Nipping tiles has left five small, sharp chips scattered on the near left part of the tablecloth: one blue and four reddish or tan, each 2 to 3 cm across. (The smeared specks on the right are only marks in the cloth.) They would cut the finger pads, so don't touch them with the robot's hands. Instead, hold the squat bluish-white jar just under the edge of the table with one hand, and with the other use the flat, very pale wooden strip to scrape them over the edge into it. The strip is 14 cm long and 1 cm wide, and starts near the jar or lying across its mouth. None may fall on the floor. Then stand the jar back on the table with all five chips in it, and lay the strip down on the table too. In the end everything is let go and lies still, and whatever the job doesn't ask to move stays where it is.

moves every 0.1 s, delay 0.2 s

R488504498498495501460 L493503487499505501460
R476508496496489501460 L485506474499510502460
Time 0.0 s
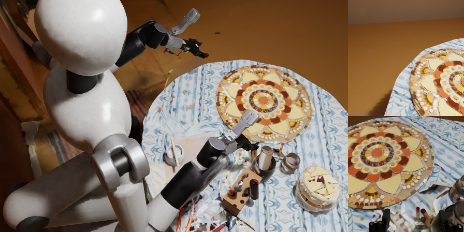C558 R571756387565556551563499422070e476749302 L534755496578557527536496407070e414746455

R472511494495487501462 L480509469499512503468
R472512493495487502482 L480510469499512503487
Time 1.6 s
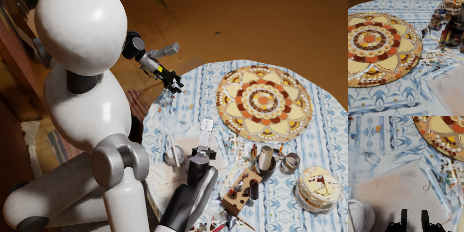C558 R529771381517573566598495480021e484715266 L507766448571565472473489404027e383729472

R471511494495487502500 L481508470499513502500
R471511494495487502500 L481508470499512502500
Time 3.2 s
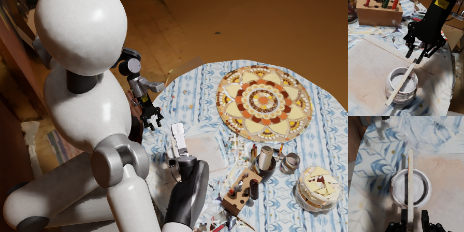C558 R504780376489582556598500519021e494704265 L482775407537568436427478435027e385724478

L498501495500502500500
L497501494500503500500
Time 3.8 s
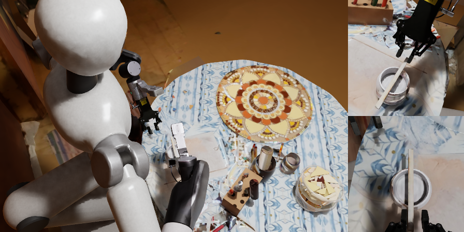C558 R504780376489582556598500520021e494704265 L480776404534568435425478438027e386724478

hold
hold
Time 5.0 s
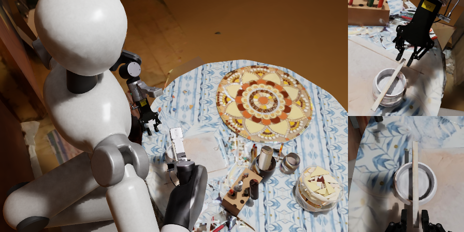C558 R503783374489582556598500519021e493703264 L479776403533567434424478439027e386725478

R502505501
R501504500501501500493
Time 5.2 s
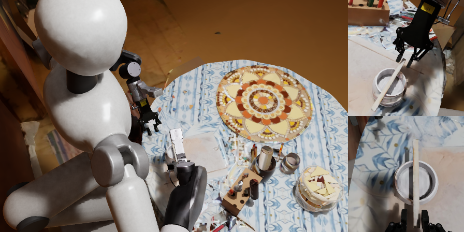C558 R503784374489582556598500519021e493703264 L479776403533567434424478439027e386725478

R501502500501501500493
R501502500500501500481
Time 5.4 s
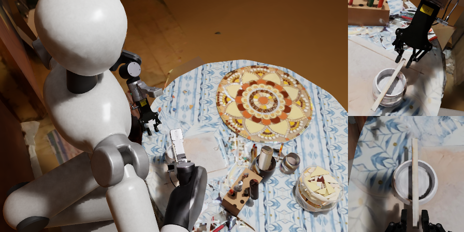C558 R503785374489582556598500519020e493704264 L479776403533567434424478439027e386725478

R501501500500501500485
R501501500500501500493
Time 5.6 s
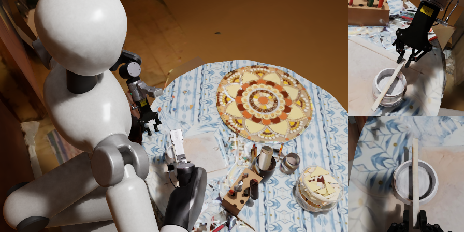C558 R503786374489582557598500519011e493704264 L479776403533567434424478439027e386725478

R501501500500500500492
R501501500500500500492
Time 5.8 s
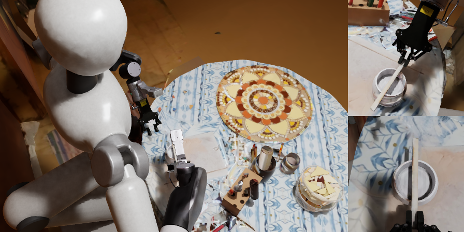C558 R503786374489582557598500518008e493704264 L479776403533567434424478439027e386725478

hold
hold
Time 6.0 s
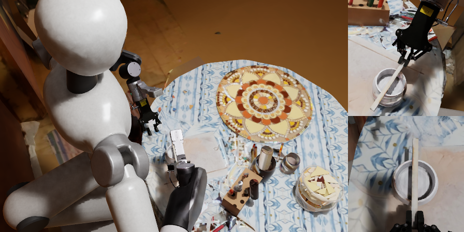C558 R503786374489582557598500518008e493704264 L479776403533567434424478439027e386725478

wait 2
R505492509
R509484517499501499492
R515486529500503499492
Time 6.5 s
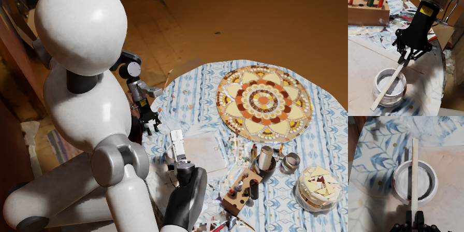C558 R503786374489582556598501518008e493705264 L479776403533567434424478439027e386725478

R516494536501505499492
R517498537502505499492
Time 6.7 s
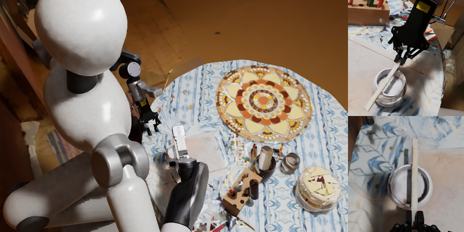C558 R505783377490583555599501517008e494709267 L479776403533567434424478439027e386725478

R516498537502505499492 L506502492499500499500
R517501537501506499492 L513503483497499497500
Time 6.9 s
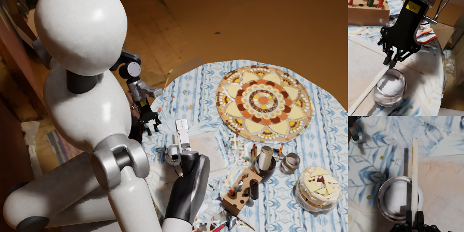C558 R508783384492583555599501513008e494717271 L479776403533567434424478439027e386725478

R515500536501505500492 L515503479495499497500
R515502534501505500492 L517504476494499496500
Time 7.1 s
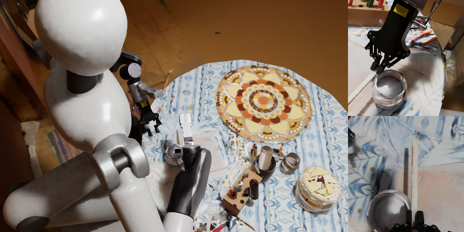C558 R511784390495583555600500509008e496724277 L481777401534566433424478439027e387726477

R516504534500505499492 L520505472494498495500
R515505534500506499492 L521505469493498495500
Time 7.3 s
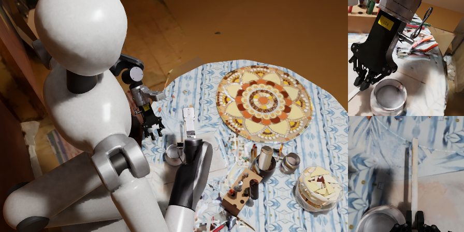C558 R514785397496583555600501505008e497730284 L484777397536563431423478440027e389730474

R515505535501506499492 L518507472494498496500
R515508535500505500492e508515535 L516510477495498497500
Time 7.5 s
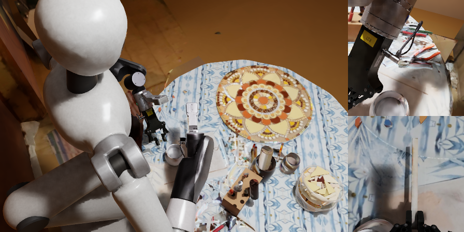C558 R517786403499584555600500501008e498735290 L489778391539559429423478440027e392734470

R513508532500505500492e509511533 L513510479495499498500
R509502520 L507506488
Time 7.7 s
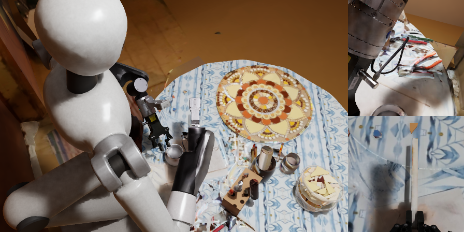C558 R520787407501583555600500498008e498738295 L492780387541556428424478439027e393737468

R506503515500502500492 L503506496
R507505515499503500492 L502507499
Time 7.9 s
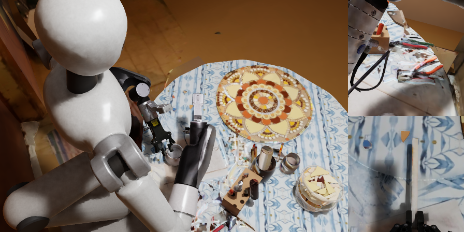C558 R523790415503584555600500494008e501741303 L495782382543552426424477440027e395740464

R507504517 L501507499
R506503515500502500492 L501505499
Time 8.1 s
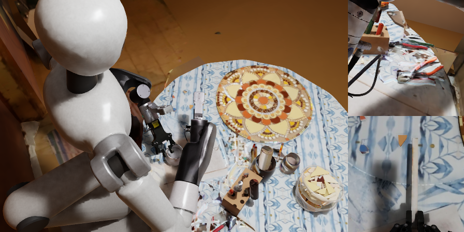C558 R524791417504584554600500492008e501741306 L495783382543552426424477440027e396740463

R506503512 L501504499
R504502509500502500492 L500503499
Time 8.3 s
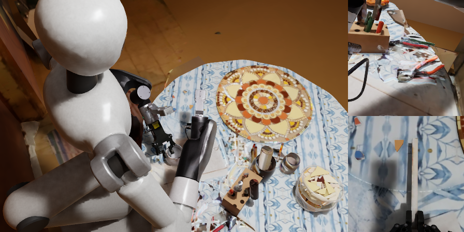C558 R525792420505584554600500491008e501743309 L495784382543552426424477440027e396740463

R503501506
R503501505 L500503500
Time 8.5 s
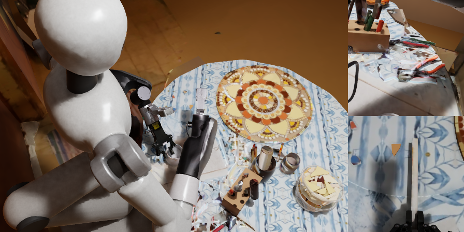C558 R526792422505584554599500490008e501743311 L495785381543552426424477440027e396741463

R505501506e505498504 L501504500
R504501507500501499492 L500504499
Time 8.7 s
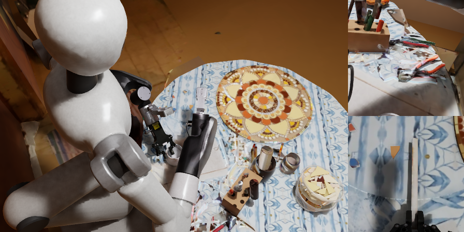C558 R527793423505584554599501489008e501744313 L495786381543552426424477440027e396741463

R504501507 L500504499
R501500505 L500503500
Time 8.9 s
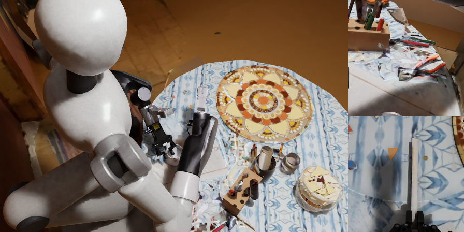C558 R528793424506584553599500488008e502743314 L495786381543552426424477440027e396741463

R501499502
L500501501501500500473
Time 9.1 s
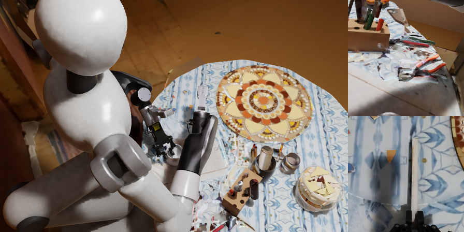C558 R528794425506584553599500488008e502744315 L496787381543551426424477440027e396741462

L500501501501500500473
L500501500500500500484
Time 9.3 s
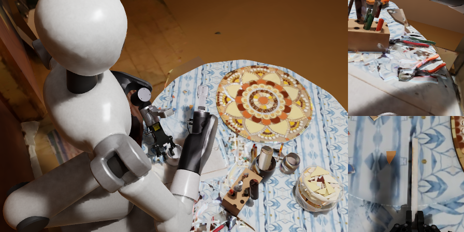C558 R528794426506584553599500488008e502744315 L496787381543551426424477440022e396741462

hold
hold
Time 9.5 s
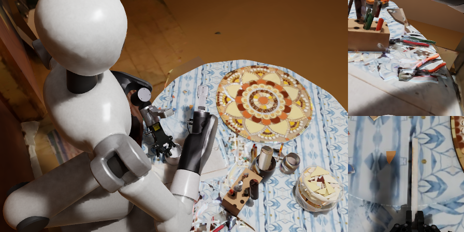C558 R528794426507584553599500488008e502744315 L496787381543552426423477440005e397741462

hold
hold
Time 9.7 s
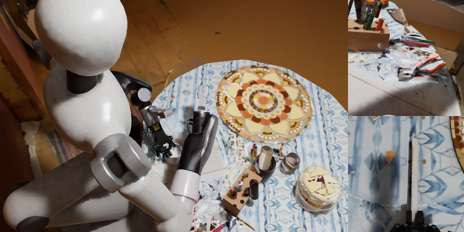C558 R528794426507584553599500488008e502744315 L496787381543551426423477440005e397741462

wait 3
L494492509
L489483517
L486479525501499501496
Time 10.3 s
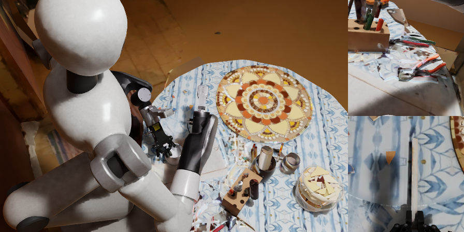C558 R528793426507584553599500488008e502744315 L496787381543551426423477440005e397741462

L485480528501498501496
L485485526500498502496
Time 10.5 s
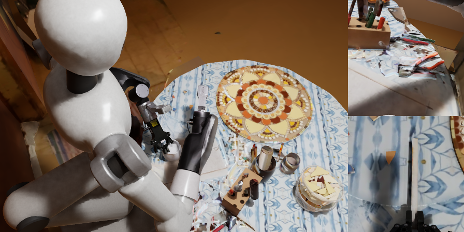C558 R528793426507584553599500488008e502744315 L493784386543553426424476439005e393738466

L484491527501497503496
L483495529501496504496
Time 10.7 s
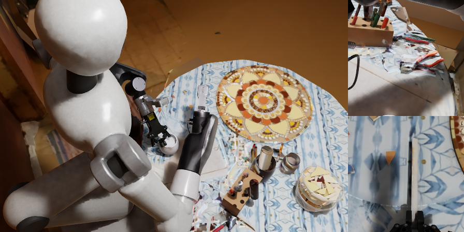C558 R528793426507584553599500488008e502744315 L490781391543554427426476438005e389734469

L483497528501495505496
L484497527501496505496
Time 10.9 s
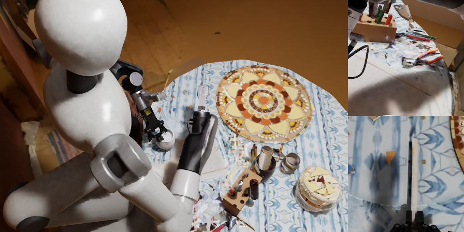C558 R528793426507584553599500488008e502744315 L487780395543555428427474437005e387732471

L485496525501497504496
L487497522502497503496
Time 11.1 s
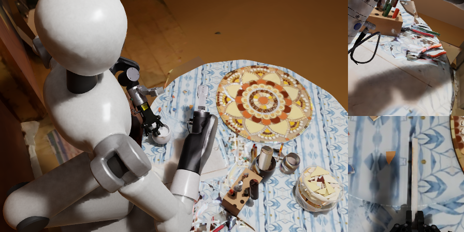C558 R528793426507584553599500488008e502744315 L483780403543558431432471433005e382727474

L489496516501497502496
L494496508
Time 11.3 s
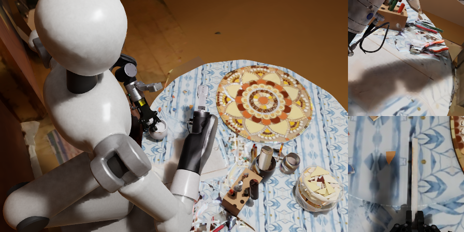C558 R528793426507584553599500488008e502744315 L480781408543560433434470431005e379723476

L496496507500499501496
L496496507
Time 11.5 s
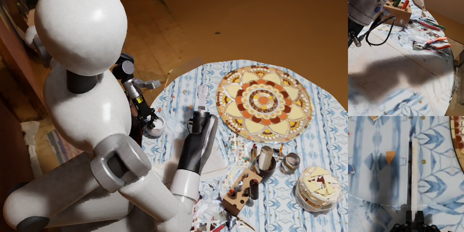C558 R528793426507584553599500488008e502744315 L478781411543561434436469429005e377720477

L496496508501499501496
L496496506
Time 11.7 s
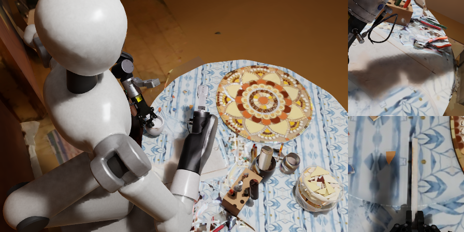C558 R528793426507584553599500488008e502744315 L477781412543562434437468429005e376718477

L497495505
L497496505500500500496
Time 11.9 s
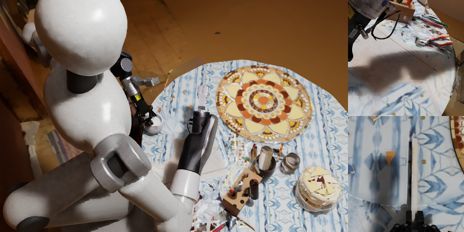C558 R528793426507584553599500488008e502744315 L476781414543563435438468428005e375717478

L497496505500499501496
L498496504
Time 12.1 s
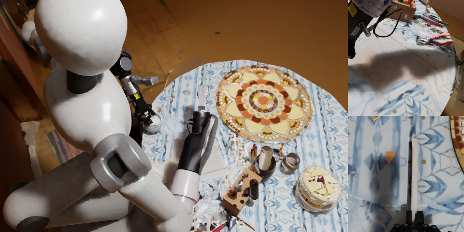C558 R528793426507584553599500488008e502744315 L475781416543563436439468428005e375715479

L499496501
L501496499
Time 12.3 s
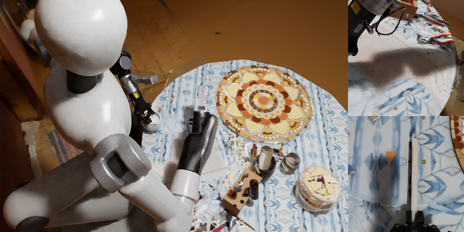C558 R528793426507584553599500488008e502744315 L474781417543564436440467427005e374714479

L501495498
L502495498
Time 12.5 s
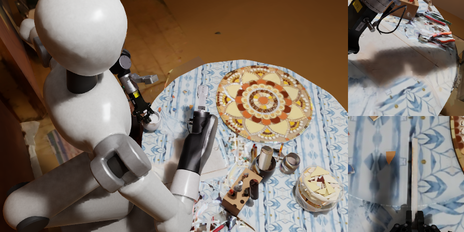C558 R528793426507584553599500488008e502744315 L474781417542564436440467427005e374714479

L502495498
L502495498
L502496498
L502496498
L501497499
L501497499
L501497499
L501497499
L501497499
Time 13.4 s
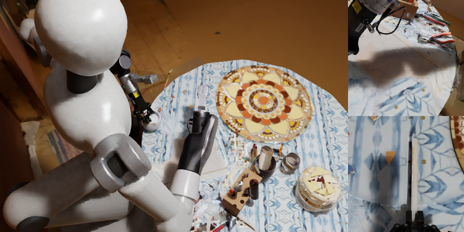C558 R528793426507584553599500488008e502744315 L474780417543564436440467427005e374714479

L501498499
hold
hold
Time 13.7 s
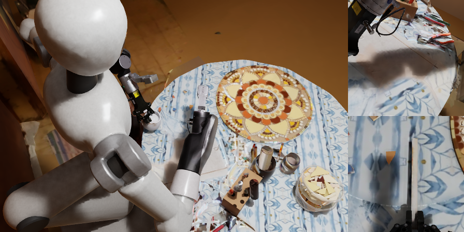C558 R528793426507584553599500488008e502744315 L474780417543564436440467427005e374714479

R496508502 L493499513501497504496
R492516504 L485499526502494508496
R489519503 L482502529503494509496
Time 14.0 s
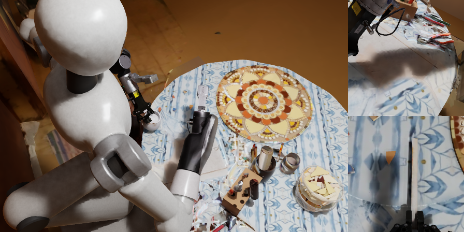C558 R528794426507584554599499488008e502744315 L474780418543564436440467427005e374712480

R489514501500499501492 L481503528503493509496
R488509501 L480502531503493510496
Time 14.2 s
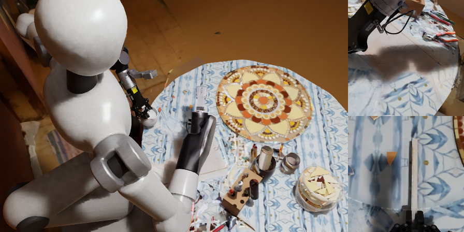C558 R527797427507584554599499488008e501744316 L471779423542567439446464424005e372707482

R488508500500498501492 L478503533503493510496
R491506500e503498498 L486503522502495506496
